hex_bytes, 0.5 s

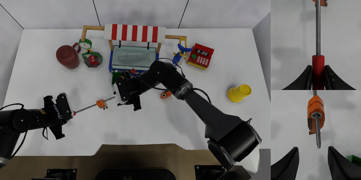R -61 633 175, -65 74 -18, -34 -7 94, 39. L -244 629 108, 25 94 23, 38 12 -92, 16. Camera 757, 0 95 31, 100 0 0

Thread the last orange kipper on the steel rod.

6EA7B77428156CB7DB9C665A8057D088F8177F0FFF
